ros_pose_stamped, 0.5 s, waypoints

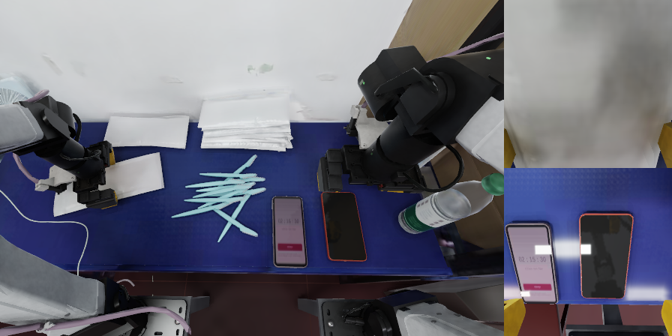R 225 -183 160, 6 0 -100, 0 -100 0, 94. L 293 363 15, 7 -1 -100, 95 29 6, 94. Camera 54 2 549, 46 1 -89, 1 -100 -1
right_pose: {position: {x: 0.2249, y: -0.1834, z: 0.1604}, orientation: {x: -1.000, y: 0.001, z: -0.028, w: 0.002}}
right_gripper: {position: 0.0936}
left_pose: {position: {x: 0.2928, y: 0.3634, z: 0.0150}, orientation: {x: 0.594, y: 0.804, z: 0.018, w: 0.029}}
left_gripper: {position: 0.0940}

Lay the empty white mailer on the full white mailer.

right_pose: {position: {x: 0.2250, y: -0.1834, z: 0.1604}, orientation: {x: -1.000, y: 0.001, z: -0.028, w: 0.002}}
right_gripper: {position: 0.0940}
left_pose: {position: {x: 0.2897, y: 0.3612, z: 0.0149}, orientation: {x: 0.591, y: 0.807, z: -0.001, w: 0.004}}
left_gripper: {position: 0.0890}
